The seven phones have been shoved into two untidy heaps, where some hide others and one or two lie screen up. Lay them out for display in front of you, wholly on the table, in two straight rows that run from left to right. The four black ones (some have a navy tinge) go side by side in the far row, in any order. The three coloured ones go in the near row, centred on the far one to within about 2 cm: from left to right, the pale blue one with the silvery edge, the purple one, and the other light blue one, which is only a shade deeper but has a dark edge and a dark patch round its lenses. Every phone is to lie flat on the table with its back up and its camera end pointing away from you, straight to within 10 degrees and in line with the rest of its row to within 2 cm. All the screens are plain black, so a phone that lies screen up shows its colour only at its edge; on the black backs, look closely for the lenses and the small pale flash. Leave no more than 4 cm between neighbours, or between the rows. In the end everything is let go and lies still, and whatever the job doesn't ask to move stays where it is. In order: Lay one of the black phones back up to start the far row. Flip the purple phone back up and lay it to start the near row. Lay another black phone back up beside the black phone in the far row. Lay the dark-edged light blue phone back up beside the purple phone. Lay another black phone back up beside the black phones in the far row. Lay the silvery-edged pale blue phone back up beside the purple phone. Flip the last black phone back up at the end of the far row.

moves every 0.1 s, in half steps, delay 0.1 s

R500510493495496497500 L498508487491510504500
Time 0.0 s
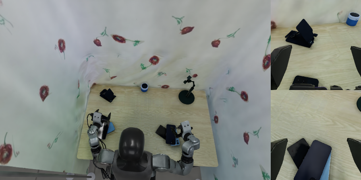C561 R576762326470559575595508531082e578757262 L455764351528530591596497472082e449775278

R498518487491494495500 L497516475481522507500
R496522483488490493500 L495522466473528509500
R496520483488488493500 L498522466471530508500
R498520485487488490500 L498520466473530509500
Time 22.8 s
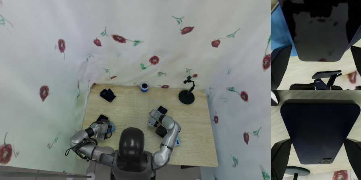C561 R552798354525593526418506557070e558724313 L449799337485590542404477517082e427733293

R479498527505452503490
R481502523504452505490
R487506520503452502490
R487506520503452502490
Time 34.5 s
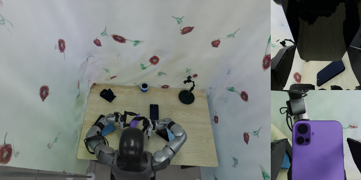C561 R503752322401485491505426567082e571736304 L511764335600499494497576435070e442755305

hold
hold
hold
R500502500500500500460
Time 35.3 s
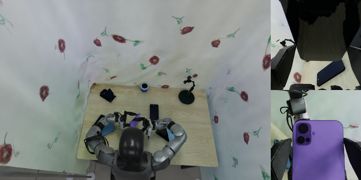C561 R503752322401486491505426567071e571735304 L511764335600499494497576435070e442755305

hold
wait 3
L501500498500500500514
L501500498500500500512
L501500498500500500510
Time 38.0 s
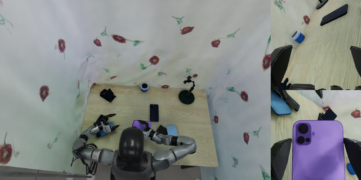C561 R510774329424528558532438572071e580734292 L475779340584521549525565429081e426746284

R503532507480538487490 L461514509479468508500
R500530507479538489490 L461516509477468507500
R502528508479540489490 L461518506475468506500
R505526508479540489490 L463518503474468505500
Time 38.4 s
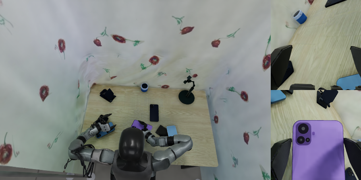C561 R509780331441541570546446571071e576738296 L468782342572533561535558426081e424738282

R506524509479538492490 L463518503472468504500
R506524509479538496490 L463520503472470504500
R505524510479540499490 L463522503471470501500
R505526510478540498490 L464522501469470500500
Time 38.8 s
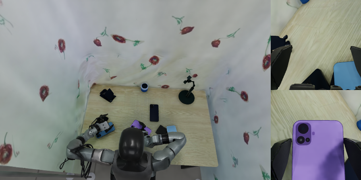C561 R509784331460553574561455565071e570745301 L462784343560544566548547426081e424732282

R505522510478540501490 L464520501469470500500
R505522510479540504490e467540501 L465520500468470499500
R505522510480540506490e469540497 L463522499469472497500
R503520514481540505490 L463520499467472496500
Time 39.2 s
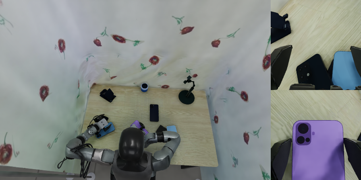C561 R509789332477564573577466554071e563751303 L457787343549556567561533428081e424728282

R502516515481540507490 L467518501470474496500
R500518512481540512490 L469516500471474494500
R501520510483542513490 L471514501475476491500
R499520509483540516490 L469512500476476493500
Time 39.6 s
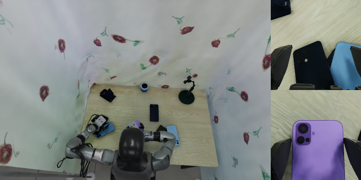C561 R509793334491572569589475538071e558756303 L452790343542565563573517434081e425727283

R498518511485542517490 L470510503478478494500
R498516511487540518490 L468510502478478494500
R495518511488540519490 L470510503479480492500
R498518511488540519490e479532477 L473510502480482490500
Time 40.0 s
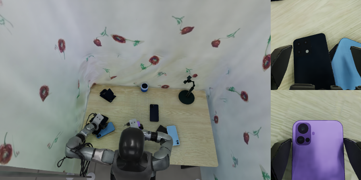C561 R509797335500579562598487516071e554760301 L448792344539571559581505441081e425726283

R498518511491536518490e480532476 L475508503482482491500
R497514512496532518490 L475508503484482492500
R499510513503522511490 L476508501485484493500
R495510509502512508490 L477508502488486493500
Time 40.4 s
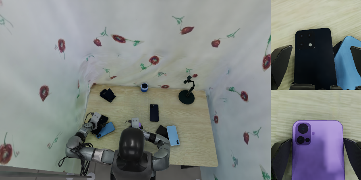C561 R510801335505583555600496496071e552764298 L446793344538574555586494449081e425728283

R493506507504504505490 L482504503491490495500
R494506506 L485506502493492496500
R493508503 L487506502495492497500
R492506502 L487506502497494498500
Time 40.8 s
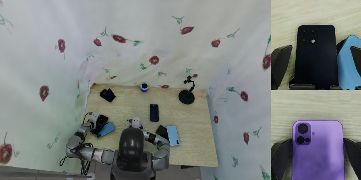C561 R510803336506583555600498493071e551765297 L444795344538575554588489454081e425729284

R492506502 L489506503
R491508499 L492508502
R493506500 L493504500
R491502499 L492502502
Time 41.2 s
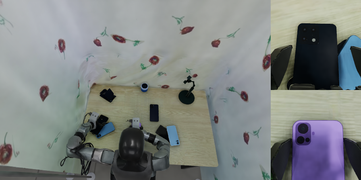C561 R510805336506583555600498492071e551765296 L444796344539575553588486455081e424730284

R491500499e494508491 L490500501
R491498499 L490500501
R494498499 L490500501
R496498500 L490500501
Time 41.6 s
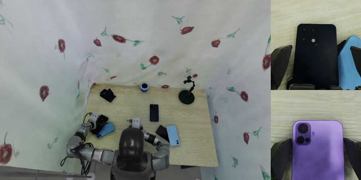C561 R510805336506583555600498492071e551766296 L444796344539575554588486455081e424731284

R494498499 L491502499
R494498499 L494500499
L496500500
hold
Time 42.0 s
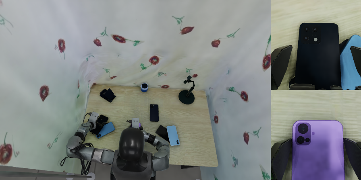C561 R509805336505582556600498494071e551766295 L443796344537576554589487456081e424730284

hold
hold
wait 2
R500500500500500500514 L503504499502502508500
R500500500500500500512 L504506500504504517500
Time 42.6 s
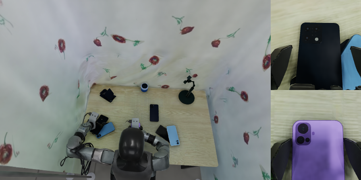C561 R509805336505582557600499494072e550766295 L442796344536576554589489456081e424730284

R500482500500500500510 L507510500503504514500
R502468501 L507510500501504506500
R503460499 L504510500
R503474499 L503506499
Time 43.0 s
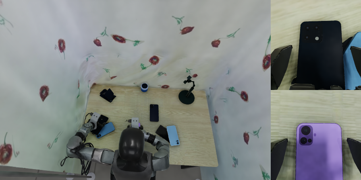C561 R508801337504582558600499495082e550766296 L443798344533577554589495454081e424731284

R503490499 L500508500
R504498500 L503512499
R504500500 L503514499
R504500500 L503514499
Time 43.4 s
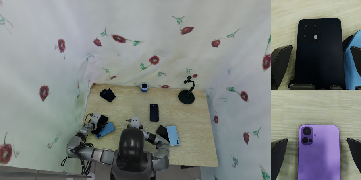C561 R508799336504582557600499495082e550765297 L444800344534577554588494453081e424733284

R504500500e497506493 L496510502
Re495508492 L492506505
L491502506
R503500502 L497504505498500496500
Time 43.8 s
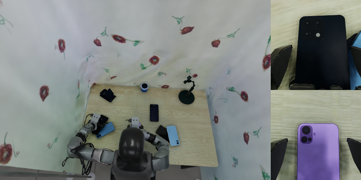C561 R509799336504583556600499494082e550766296 L442801344533577554588495454081e424735284

L500508500495500490500
L504510498492498486500
L504508498492498483500
L504502500493498489500
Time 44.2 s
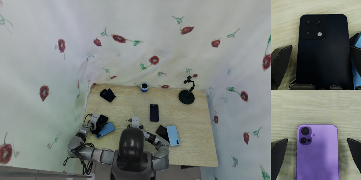C561 R509799336504582557600499494082e550766296 L443803344538577551588487454081e424736285

L502500501497498493500
hold
hold
hold
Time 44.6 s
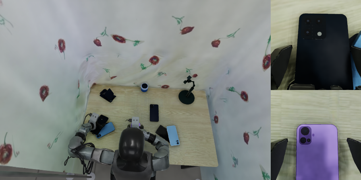C561 R509799336504582557600499494082e550766296 L443803344539577551588485455081e425737285

hold
R507488500500496500500 L503500499498500499460
R514476499503494499500 L503500499498500499460
R535476493503482502500 L500500500500500500460
R552482492505474503500 L500500500500500500460
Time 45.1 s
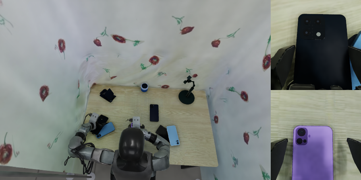C561 R512796337504581558600498497082e555764295 L443803344540577551588484455073e425736285

R566488489505466503500 L502478501500500500460
R561490488504464505500 L504456500
R557490488502468504500 L532454513503496499490
R546490491500474504500 L561462526506492499490
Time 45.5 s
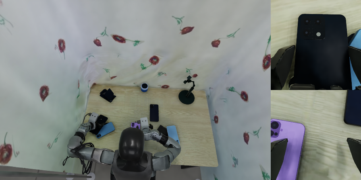C561 R526795335493580560599497516082e569759290 L443798344538578551589485457073e425734285

R535492493500480504500e537478466 L569476526506492499490
R534494495500486504500e529482468 L570482524504492500490
R536492499501488503500 L572488528505490503490
R544490501501488498500 L580488530505490503490
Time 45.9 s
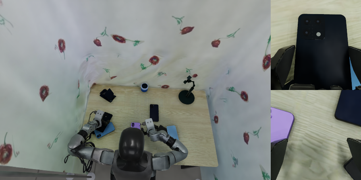C561 R533795333486580558597499525082e577753284 L456796349535577554591486462073e426736288

R540492499500488500500 L578490529505490503490
R543494498497490501500 L577492528505488503490
R538494500497492501500 L567492525504490505490
R540494499497494498500 L565494524504490505490e535556535
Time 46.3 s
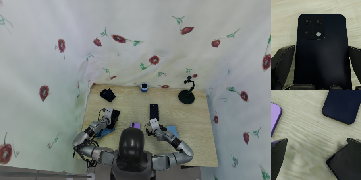C561 R540794332482581555595500532082e581747280 L470795353530576558594488467073e430746294

R543496498497496498500 L568494528506490506490e545560537
R538498500497498498500 L557490526508492502490
R539496501494498499500 L545486534510488506490
R545496499492498498500 L555490536510488506490
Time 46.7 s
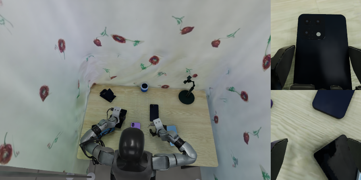C561 R546794331480583552594500535082e584743278 L480796357524576560596491473073e437754300

R538498500495500497500e506486490 L548492525507494504490
R535498500495500497500e504490490 L541494525506492506490
R541496502493502496500 L546494528509490505490
R551494501491504492500 L568492530509492501490e568528528
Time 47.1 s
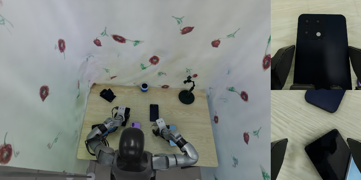C561 R552794331481586548593500537082e585740277 L491797360521576561597492477073e445759305

R549496497490504494500 L558494531509488505490e567522525
R545496499490506494500 L551492531509490505490
R545496499490506494500 L546490533509490505490
R542496500487508494500 L547492527508492502490
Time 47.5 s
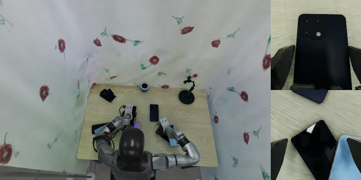C561 R558794330484589542594500535082e585737277 L501798364515576564598495483073e457762309

R543500496485508493500 L547492527508492502490
R540502492485510493500 L545490526510494504490
R539502491485510493500 L544490525510494504490
R537498493485510493500 L540490522510494504490
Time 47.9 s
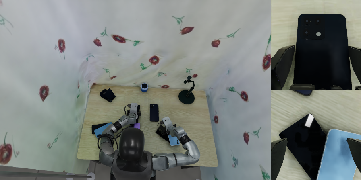C561 R563794330489592537595498533082e585736279 L507799366512575565599496487073e465762311

R535498493484512495500 L540490522509494501490
R531500491483512497500 L539488521509496501490
R529502492485514498500 L537488520509498501490
R527502491485514498500 L537486520509498501490
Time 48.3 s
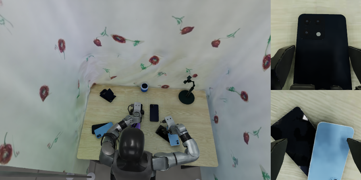C561 R569794329494596529596497528082e584735281 L513801369507575566600498492073e473761312

R526502492485514498500 L537486520509498501490
R528500493485514498500 L533486518509498501490
R526500492483514497500 L532488517510500504490
R524500491483514497500 L530488516511500502490
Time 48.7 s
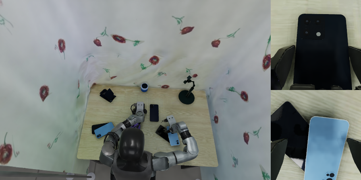C561 R572795328497598521598498522082e583736284 L517802371504575566600499495073e480759313

R524500491485514498500 L530488516509502501490
R524500491486514496500 L524492515509502501490
R523500493488514497500e495484516 L520492513509502501490
R518500494492510498500e498480511 L517490510509504501490
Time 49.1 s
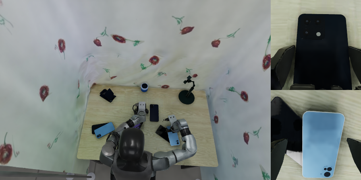C561 R574795328500599513598498517082e582736287 L520804372503575566600499496073e484757313

R513504494493510500500 L515490509509504501490
R508506495494508501500 L515494507508506502490
R507502500497508501500 L514492504506506501490
R507502500 L512496503506506501490
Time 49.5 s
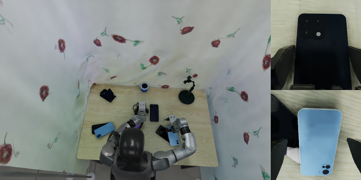C561 R576796327502600509599497514082e582734289 L520805373502574568600499497073e486756312

R506504501 L515500502504506500490
R506502501 L513498501504506500490
R508500502e501488498 L513498498503506502490
R508498502e503488499 L515498495502508501490
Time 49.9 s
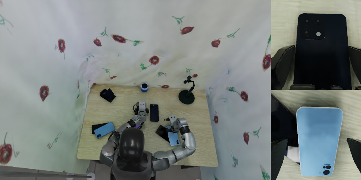C561 R576797327502600508599497514082e581734290 L520805374502573569600499498073e487756312

R506498501 L512498496502506501490
R502496501 L512498496502506501490
R503494502 L512498496502506501490
R503496502 L512498496502506501490
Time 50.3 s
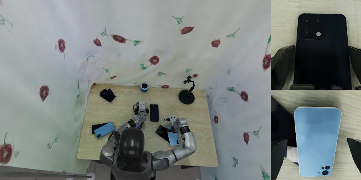C561 R576797326502600508599497513082e582734290 L521805373503572569600499497073e487756312

R504496505 L509498496
R502498504 L506498499
hold
hold
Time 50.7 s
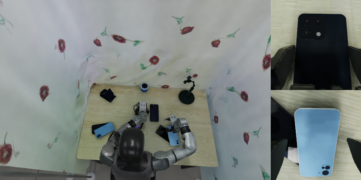C561 R576797327502600509599497513082e582733290 L521805373504572569600499495073e487756312

hold
hold
R503504499499500502500 L500498500500500500514
R503508499498502503500 L499498502500500500510
R506512499 L500482500500500500508
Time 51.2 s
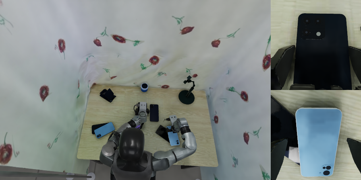C561 R577797327500600508599499512082e582733290 L522805372504573568600500494080e487756312

R502512501 L500466504
R500512500 L505460503
R501512498 L503466502
R501516498 L502476504
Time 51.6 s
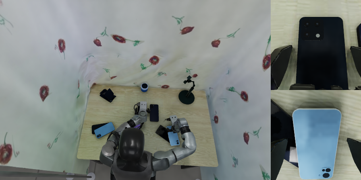C561 R577799327500600508599499511082e581734290 L522801372504573568600501494081e485756313

R498518499 L504482505
R500514500 L501488506
R501514498 L501488506
R501516498 L503488507
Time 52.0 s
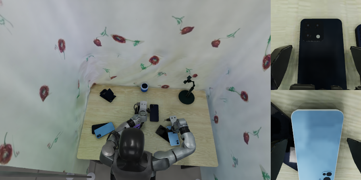C561 R577801327500600508599499511082e581735290 L522800372504573569600501493081e485756313

R499512497e498496503 L501490506
R500512500e498496503 L500492504
R498514496 L499496502
R496514495
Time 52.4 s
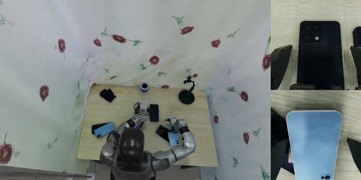C561 R577803327501600508599498512082e581735290 L522799373505572569600500494081e484756313

R497506498
R497504498
R498504496
R498504499
R497504498
R497504498
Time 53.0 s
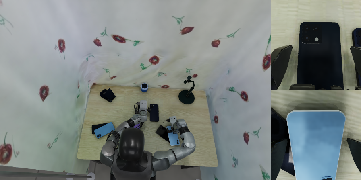C561 R577804327500600508599499511082e581735291 L522799373505572569600499494081e484756313

R497502498
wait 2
L490488494497504501500
L480476487494510501500
L461476471487522502500
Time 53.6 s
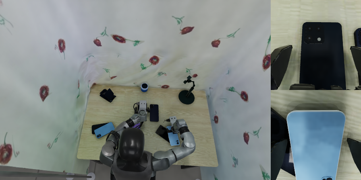C561 R577804327500600508599499511082e581735291 L519797373504573568600500493081e480757314

L455484456483532501500
L468490461487528499500
L471488459487530499500
L459492456483530501500
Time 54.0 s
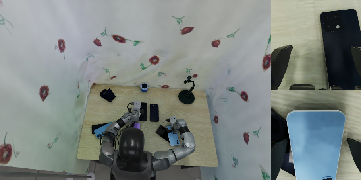C561 R577804327500600508599499511082e581735291 L511796366513579560598500478081e467758314

L458494462485526502500
L462494458485528502500
L455494456483532501500e455500486
L458496465487524502500e466504486
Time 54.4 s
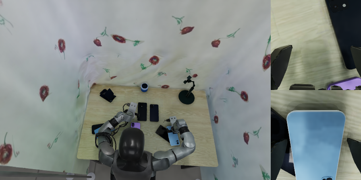C561 R577804327500600508599499511082e581735291 L500795360519585550593501463081e457757313

L461494464487526502500
L448492466487526506500
L438496459483528508500
L446498455482530506500
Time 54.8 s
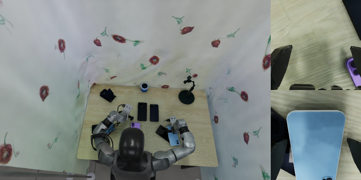C561 R577804327500600508599499511082e581735291 L491795353522589540586501448081e449755311

L448498459485528505500
L449500461487526506500
L450500467489522507500
L452500471490522508500
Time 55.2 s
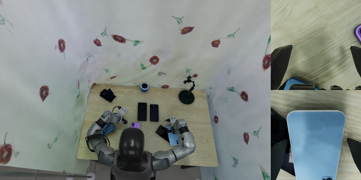C561 R577804327500600508599499511082e581735291 L482795346525593528576499435081e442750308

L454500472490520508500
L455502474492518509500e468456487
L457504474492516509500e471454487
L464504478493514507500
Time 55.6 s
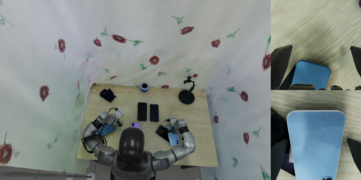C561 R577804327500600508599499511082e581735291 L474794342522595520568500426081e437745306

L470506477491514506500
L467502485494512506500
L466500486496512507500
L468498487497512505500
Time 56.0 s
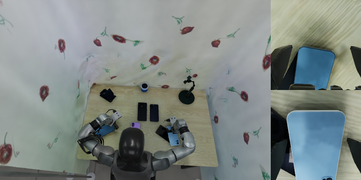C561 R577804327500600508599499511082e581735291 L469795337521597514561498421081e434740303

L471498489499510506500
L472500492499508506500
L475500491499508506500
L474500493499508506500
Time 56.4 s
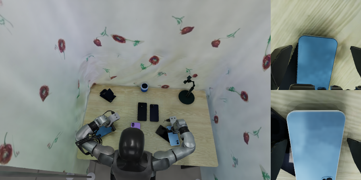C561 R577804327500600508599499511082e581735291 L464795334518598510555498416081e431737301

L475500494500508504500
L475500494500506504500
L477500495500506504500
L477500495500504504500
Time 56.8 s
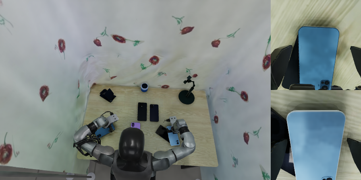C561 R577804327500600508599499511082e581735291 L462795332517598508550498414081e430735299

L482500498
L484502499501500503500
L485506498498502503500
L484508499
